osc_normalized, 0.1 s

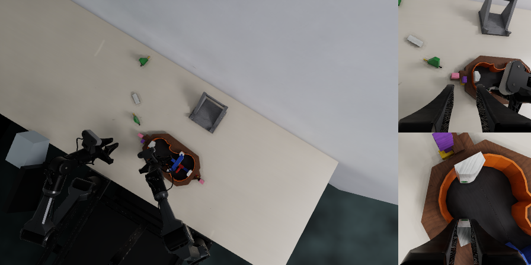R 265 94 59, 21 28 -94, 82 -58 1, 15. L 251 259 253, 63 -29 -72, -14 -96 26, 29. Camera 399 -84 1314, 7 5 -100, 50 -86 -1

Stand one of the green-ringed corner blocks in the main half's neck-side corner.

[0.000, 0.000, -0.003, 0.000, 0.000, 0.000, 0.34, 0.000, 0.000, 0.000, 0.000, 0.000, 0.000, 0.40]
